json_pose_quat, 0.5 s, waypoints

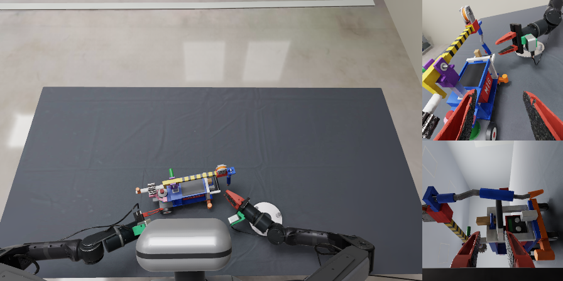R 374 -125 123, 66 75 5, -3 9 -100, 36. L 267 113 216, 43 -84 -33, -89 -35 -29, 49. Camera 65 -30 1208, 45 -3 -89, -3 -100 2
{"right": {"position": [0.374, -0.125, 0.123], "rotation": [0.688, -0.636, 0.268, -0.225], "gripper": 0.036}, "left": {"position": [0.267, 0.113, 0.216], "rotation": [0.218, 0.622, -0.529, 0.534], "gripper": 0.049}}

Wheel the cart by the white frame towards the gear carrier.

{"right": {"position": [0.376, -0.124, 0.112], "rotation": [0.674, -0.659, 0.237, -0.234]}, "left": {"rotation": [0.217, 0.622, -0.530, 0.534], "gripper": 0.050}}
